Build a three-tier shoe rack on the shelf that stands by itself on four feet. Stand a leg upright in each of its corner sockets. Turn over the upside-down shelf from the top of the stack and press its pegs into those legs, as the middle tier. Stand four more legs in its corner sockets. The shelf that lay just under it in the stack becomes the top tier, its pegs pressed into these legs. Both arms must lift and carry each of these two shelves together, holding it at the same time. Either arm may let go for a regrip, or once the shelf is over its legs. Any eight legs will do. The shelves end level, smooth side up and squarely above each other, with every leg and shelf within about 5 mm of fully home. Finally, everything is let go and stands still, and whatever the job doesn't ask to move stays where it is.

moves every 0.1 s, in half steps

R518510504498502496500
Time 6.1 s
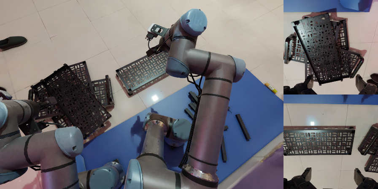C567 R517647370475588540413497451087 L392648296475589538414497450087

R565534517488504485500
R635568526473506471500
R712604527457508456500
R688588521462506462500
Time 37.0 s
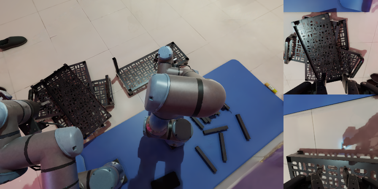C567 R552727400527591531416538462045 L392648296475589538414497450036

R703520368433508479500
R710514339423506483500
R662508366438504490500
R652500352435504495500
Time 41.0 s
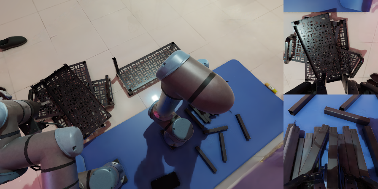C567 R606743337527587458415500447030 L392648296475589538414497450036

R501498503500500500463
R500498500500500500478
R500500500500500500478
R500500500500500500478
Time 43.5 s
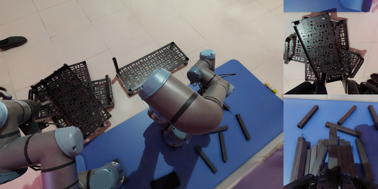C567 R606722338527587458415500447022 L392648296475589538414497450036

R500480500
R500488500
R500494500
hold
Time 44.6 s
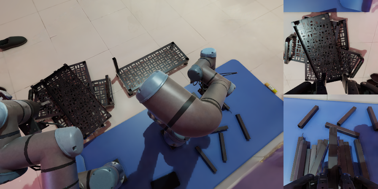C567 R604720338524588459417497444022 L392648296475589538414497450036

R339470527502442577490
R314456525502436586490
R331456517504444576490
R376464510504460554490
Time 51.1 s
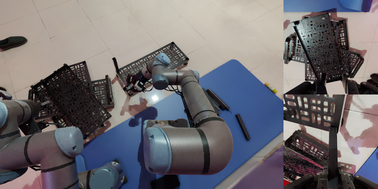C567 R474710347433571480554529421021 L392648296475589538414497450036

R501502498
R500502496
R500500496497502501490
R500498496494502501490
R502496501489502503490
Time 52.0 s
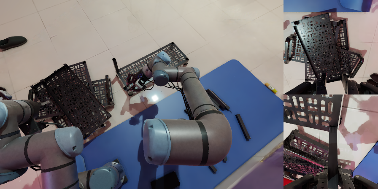C567 R474710347431568474553523418021 L392648296475589538414497450036

R504494517478500505490
R504494517480500506490
R504496517480500506490
R502496515483500504490
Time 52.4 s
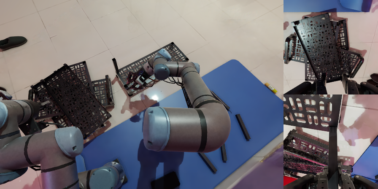C567 R474709349430563468553517417021 L392648296475589538414497450036

R503496514483500504490
R503498514486500503490
R503498514486500503490
R503498514486500503490
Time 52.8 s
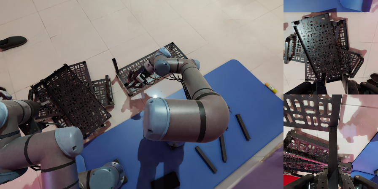C567 R475709351429560464553512416021 L392648296475589538414497450036

R503498511488500504490
R503498511489500503490
R503500511491500504490
R504500509492500502490
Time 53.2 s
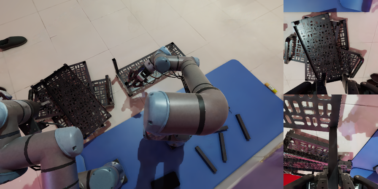C567 R475709352428558462553509415021 L392648296475589538414497450036

R504500509492500502490
R502500508492500502490
R502500508492500502490
R502500508492500502490
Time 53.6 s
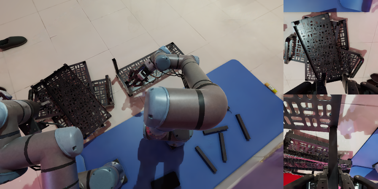C567 R475709353428556459553506415021 L392648296475589538414497450036

R502502508492500502490
R502502508492500502490
R502502508492500502490
R502502508493502503490
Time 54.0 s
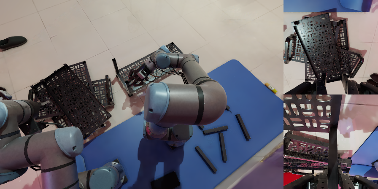C567 R475710353427554457553504415021 L392648296475589538414497450036

R501502506
R500500504
hold
hold
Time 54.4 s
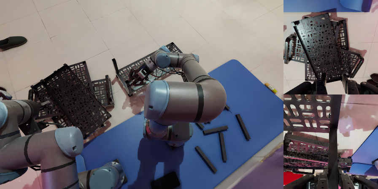C567 R475710354427553457552503415021 L392648296475589538414497450036

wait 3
R502502504498498499490
R503504507496498500490
R505506508
R505506508494500501490
R505508508
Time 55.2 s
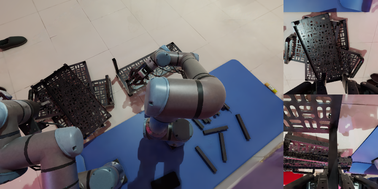C567 R476710355427552456552501415021 L392648296475589538414497450036

R504508509494500501490
R502506508
R501506506
R501506506
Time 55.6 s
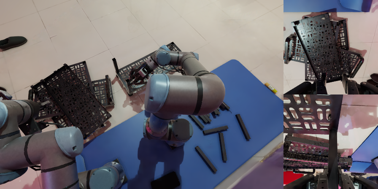C567 R476711356426550455552500415021 L392648296475589538414497450036

R501506506
R501506506
R501506506
R501506506498500499490
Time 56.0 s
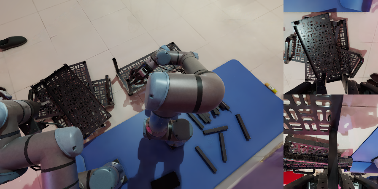C567 R476711357426550455552500415021 L392648296475589538414497450036

R501506506
R501508503
R501508503
R501508503
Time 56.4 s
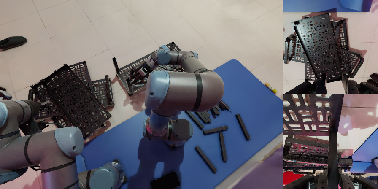C567 R476712357426550455552499415021 L392648296475589538414497450036

R501508503
R500508500
R500506500
R501504498
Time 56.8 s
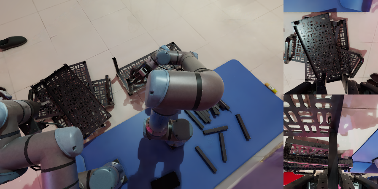C567 R476713358426550455552499415021 L392648296475589538414497450036

hold
hold
hold
R499502497500500500524
R499502497500500500524
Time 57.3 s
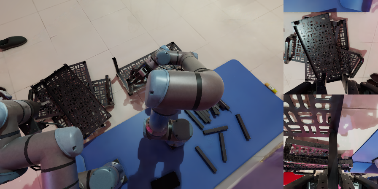C567 R476713358426550455552499415021 L392648296475589538414497450036

R501502498500500500524
R501502498500500500524
R500500500500500500523
R499500502500500500507
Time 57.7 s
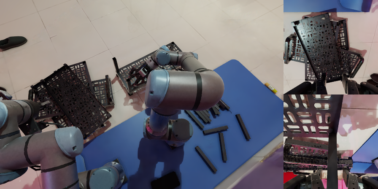C567 R476713357426550455552499415045 L392648296475589538414497450036

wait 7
R508490503
R515482507
R518478509
R525472513
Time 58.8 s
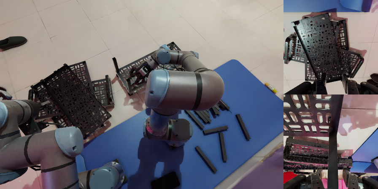C567 R477712358426550454552499415045 L392648296475589538414497450036

R526468514
R528466515
R530464516
R529464518
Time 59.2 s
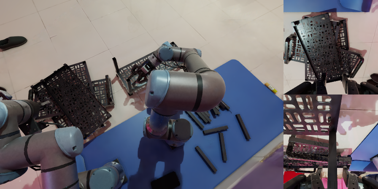C567 R480708360426550454552499415045 L392648296475589538414497450036

R531462519
R525468516
R520476510
R513486506
